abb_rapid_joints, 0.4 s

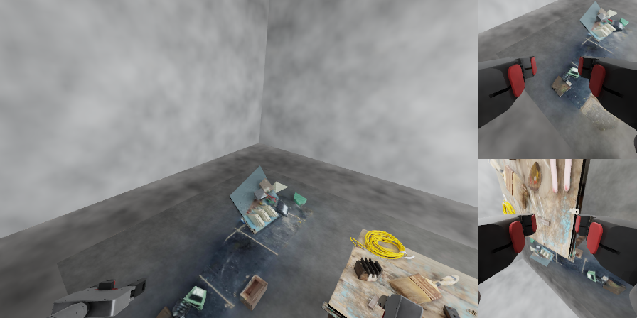R joints 96 -96 58 106 -40 -95 -28, 535 -494 60, 53 -39 -76, -56 51 -65, 106. L joints -82 -95 102 -102 20 50 -19, 702 437 -8, 74 4 -67, 2 -100 -3, 106. Torso joints 542. Base. Camera 121 1 824, 92 -2 -40, 0 -100 3
T_ROB_R: MoveAbsJ [96.4,-95.9,57.7,106.0,-39.5,-95.4,-28.0], vmax, fine, tool0;
T_ROB_R: g_MoveTo 106.0;
T_ROB_L: MoveAbsJ [-82.3,-94.6,102.5,-102.0,20.3,49.6,-19.3], vmax, fine, tool0;
T_ROB_L: g_MoveTo 106.0;
Set_torso [542.4];
Set_base [0.0,0.0,0.0];

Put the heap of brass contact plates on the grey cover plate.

T_ROB_R: MoveAbsJ [93.9,-94.1,55.6,102.6,-41.1,-92.3,-22.5], vmax, fine, tool0;
